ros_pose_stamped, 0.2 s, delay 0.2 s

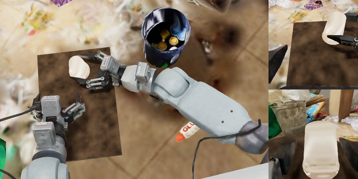R 517 150 170, 47 86 -19, 88 -48 1, 71. L 431 205 224, 82 -12 -56, -15 -99 -2, 101. Camera 108 66 1175, 29 -7 -96, -22 -97 0
right_pose: {position: {x: 0.5171, y: 0.1500, z: 0.1700}, orientation: {x: -0.661, y: -0.396, z: -0.549, w: 0.323}}
right_gripper: {position: 0.0709}
left_pose: {position: {x: 0.4315, y: 0.2048, z: 0.2241}, orientation: {x: 0.879, y: -0.070, z: 0.471, w: 0.028}}
left_gripper: {position: 0.1014}

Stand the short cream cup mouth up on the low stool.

right_pose: {position: {x: 0.5198, y: 0.1513, z: 0.1652}, orientation: {x: -0.663, y: -0.397, z: -0.548, w: 0.321}}
right_gripper: {position: 0.0698}
